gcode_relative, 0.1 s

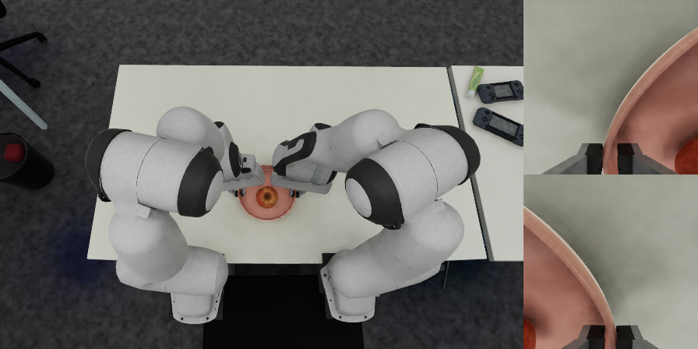R 255 -78 46, -45 24 -86, -11 -97 -22, 8. L 259 113 47, -46 -23 -86, 10 -97 22, 11. Camera -39 51 1126, 32 -1 -95, -1 -100 1

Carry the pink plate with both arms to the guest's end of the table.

T1 G91 G1 X0.0 Y14.6 Z2.4 A0.0 B0.0 C0.0 S0.0
T2 G91 G1 X-0.2 Y14.3 Z2.5 A0.0 B0.0 C0.0 S0.0
